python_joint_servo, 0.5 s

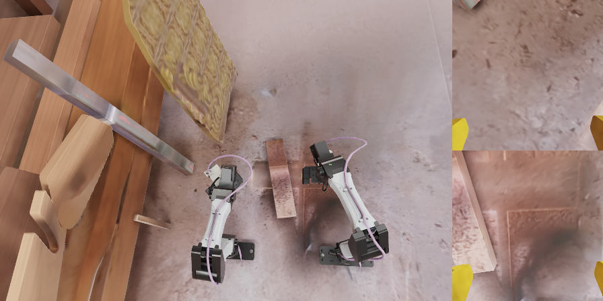R joints 21 85 78 -74 1 21, 266 -132 184, 15 4 -99, 0 -100 -4, 94. L joints -4 64 42 -40 -19 -41, 263 263 121, 45 30 -84, 64 -77 7, 94. Camera -120 0 1420, 37 18 -91, 7 -98 -17
right.servo_j([0.359, 1.482, 1.358, -1.290, 0.017, 0.365])
right.gripper.move(0.094)
left.servo_j([-0.078, 1.124, 0.727, -0.701, -0.338, -0.712])
left.gripper.move(0.094)

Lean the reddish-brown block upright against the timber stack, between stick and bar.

right.servo_j([0.230, 1.348, 1.336, -1.366, 0.039, 0.259])
left.servo_j([-0.268, 1.330, 0.878, -0.778, -0.236, -0.791])
